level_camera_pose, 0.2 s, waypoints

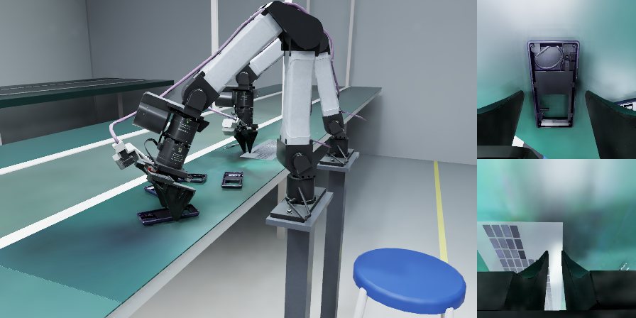R 29 329 1369, -4 99 -15, -92 2 39, 17. L -150 326 820, -37 91 -17, -43 -1 90, 81. Camera 348, 0 26 97, 100 0 0
R507582592496599485408502539017 L463582455463591483457499590081

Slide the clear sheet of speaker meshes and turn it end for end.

R507583593495599485409501541016 L463583455463591483457499590080
